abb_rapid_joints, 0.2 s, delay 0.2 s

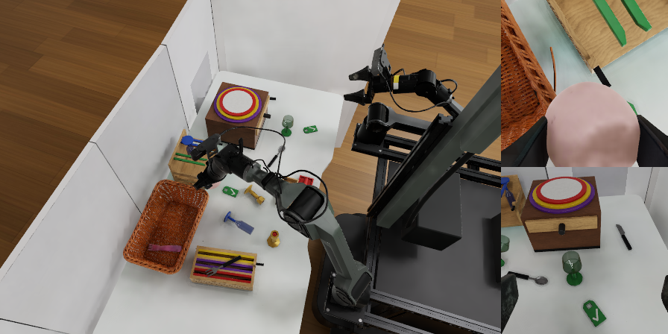R joints 2 -1 -28 -4 57 8, 123 -315 282, 91 0 -42, -3 -100 -6, 100. L joints -26 124 -107 2 53 5, 488 90 153, 35 -14 -93, -47 -88 -5, 57. Camera 206 568 1107, 15 -50 -85, -96 -29 0
T_ROB_R: MoveAbsJ [1.7,-0.5,-27.7,-4.2,57.4,7.5], vmax, fine, tool0;
T_ROB_R: g_MoveTo 99.8;
T_ROB_L: MoveAbsJ [-26.0,123.9,-106.6,2.2,52.9,4.6], vmax, fine, tool0;
T_ROB_L: g_MoveTo 56.8;

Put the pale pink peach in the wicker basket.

T_ROB_L: MoveAbsJ [-20.4,124.5,-108.1,4.5,50.3,-0.8], vmax, fine, tool0;
T_ROB_L: g_MoveTo 46.0;
